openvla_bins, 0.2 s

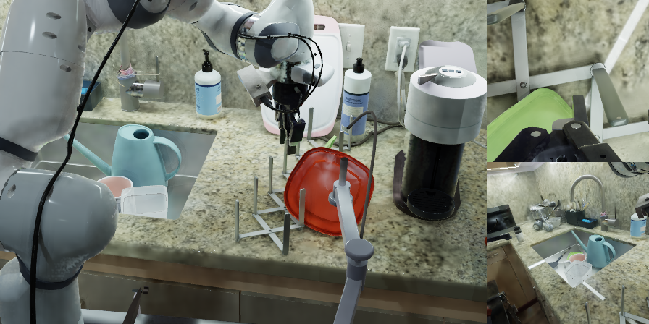R 99 -39 1425, 0 85 53, -26 -51 82, 45. Camera 965, 0 -85 -53

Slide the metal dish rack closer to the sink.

128 128 128 129 129 129 14
